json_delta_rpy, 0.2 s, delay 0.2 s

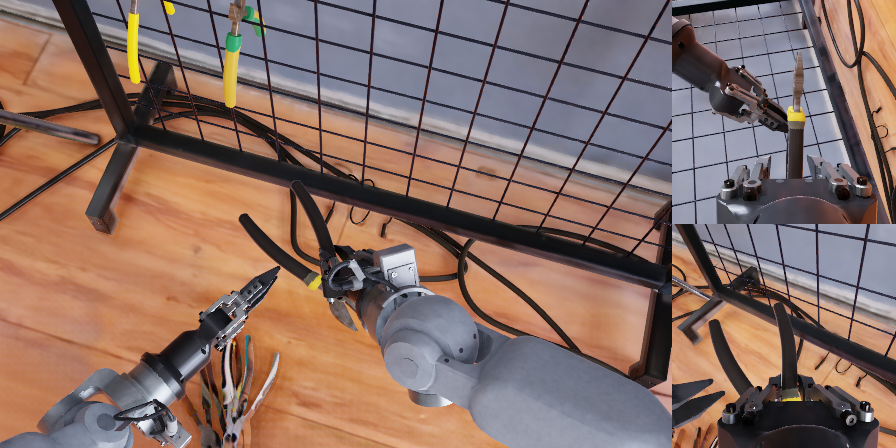R 529 74 231, 58 43 -70, 46 -88 -16, 18. L 478 142 246, 80 -59 -8, 3 18 -98, 40. Camera 122 15 1254, 40 5 -92, 12 -99 0

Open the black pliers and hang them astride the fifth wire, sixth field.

{"right": {"position": {"x": -0.1, "y": 0.4, "z": 0.3}, "grip": 0.00}, "left": {"position": {"x": 0.2, "y": 0.3, "z": -0.6}, "rotation": {"roll": 0.4, "pitch": 0.0, "yaw": 0.0}}}
